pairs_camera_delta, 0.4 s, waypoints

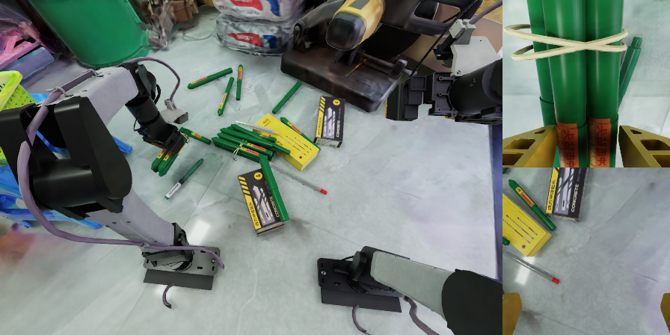R 318 -103 380, 7 0 100, 100 5 -7, 94. L -247 -61 624, 6 50 87, 91 33 -25, 41. Camera 618, -5 -48 -88

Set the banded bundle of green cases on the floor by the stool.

R: position x=+0 y=+0 z=+0 | L: position x=-5 y=+14 z=+37 rotation rx=-0.1 ry=+2.6 rz=+5.2 grip=-6
